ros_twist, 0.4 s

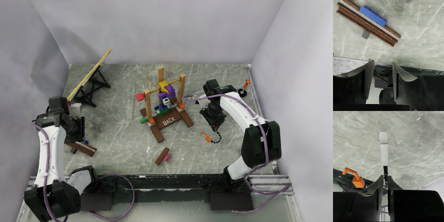R 239 -251 110, 4 1 -100, 59 -81 2, 8. L 162 358 148, 30 9 -95, 11 -99 -6, 35. Camera -180 -11 963, 51 -2 -86, -1 -100 1

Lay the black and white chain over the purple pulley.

right_twist: {linear: {x: -0.049, y: 0.058, z: 0.013}, angular: {x: 0.00, y: 0.01, z: 0.66}}
right_gripper: {position: 0.000}
left_twist: {linear: {x: 0.000, y: 0.000, z: 0.000}, angular: {x: 0.00, y: 0.00, z: 0.00}}
left_gripper: {position: 0.036}
